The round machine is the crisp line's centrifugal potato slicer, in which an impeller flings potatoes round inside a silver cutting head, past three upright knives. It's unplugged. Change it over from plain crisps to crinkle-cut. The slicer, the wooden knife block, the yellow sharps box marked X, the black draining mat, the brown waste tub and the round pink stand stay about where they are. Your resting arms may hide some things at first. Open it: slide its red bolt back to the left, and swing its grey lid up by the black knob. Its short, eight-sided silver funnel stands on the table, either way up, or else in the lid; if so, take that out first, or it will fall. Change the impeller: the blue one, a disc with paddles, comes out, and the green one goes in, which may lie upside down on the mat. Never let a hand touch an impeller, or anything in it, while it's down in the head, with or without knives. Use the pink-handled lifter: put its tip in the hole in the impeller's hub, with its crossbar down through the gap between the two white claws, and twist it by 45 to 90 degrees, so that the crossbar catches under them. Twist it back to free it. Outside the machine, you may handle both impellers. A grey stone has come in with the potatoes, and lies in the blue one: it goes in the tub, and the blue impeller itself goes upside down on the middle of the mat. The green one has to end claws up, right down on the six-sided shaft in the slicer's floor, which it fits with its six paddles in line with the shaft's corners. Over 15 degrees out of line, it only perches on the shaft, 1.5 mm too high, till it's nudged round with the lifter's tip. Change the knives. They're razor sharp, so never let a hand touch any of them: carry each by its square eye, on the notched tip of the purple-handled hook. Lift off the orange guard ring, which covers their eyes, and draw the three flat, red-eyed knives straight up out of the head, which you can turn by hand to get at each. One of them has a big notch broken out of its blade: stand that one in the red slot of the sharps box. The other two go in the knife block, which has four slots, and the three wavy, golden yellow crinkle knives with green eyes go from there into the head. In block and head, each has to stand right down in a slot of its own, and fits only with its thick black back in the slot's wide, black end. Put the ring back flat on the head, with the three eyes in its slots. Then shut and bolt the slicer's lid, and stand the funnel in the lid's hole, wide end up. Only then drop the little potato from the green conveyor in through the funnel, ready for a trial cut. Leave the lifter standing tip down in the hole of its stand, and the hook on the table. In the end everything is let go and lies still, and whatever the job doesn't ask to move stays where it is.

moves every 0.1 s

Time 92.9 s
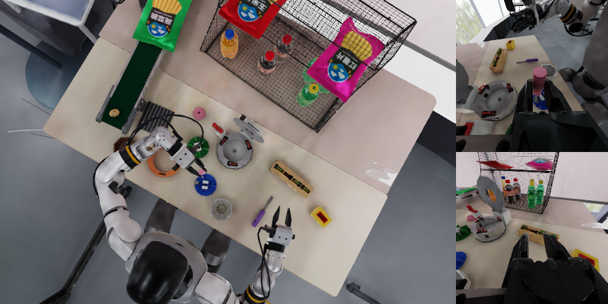C585 R543779233525532592597498475023e510781153 L482777259573537443437504422016e411760256

L497477555501466495490
L498488555499465495490
L496493560500463496490
L494500562499462497490
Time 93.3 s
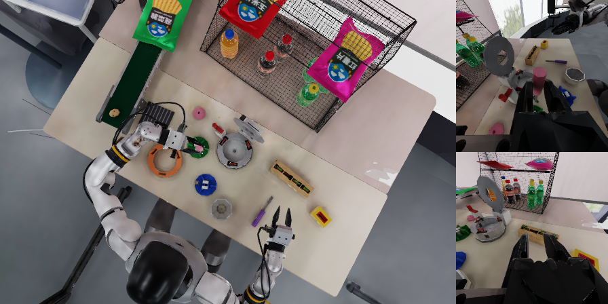C585 R543779233525532592597498475023e510781153 L481773278592534478475507404016e406757255

L493502563499461498490
L492509562497462499490
L492514561497463500490
L492524559496464500490
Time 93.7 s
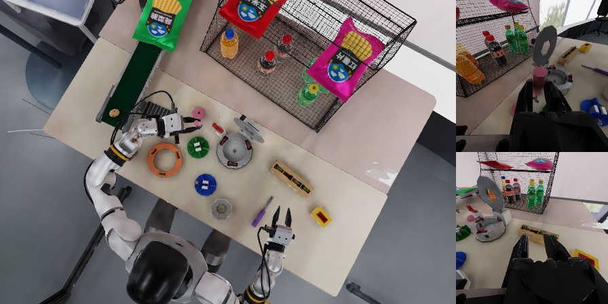C585 R543779233525532592597498475023e510781153 L479777299592533519519504402016e407759254

L491531557495465501490
L491528546496472502490
L492523535497478503490
L494513520499488502490
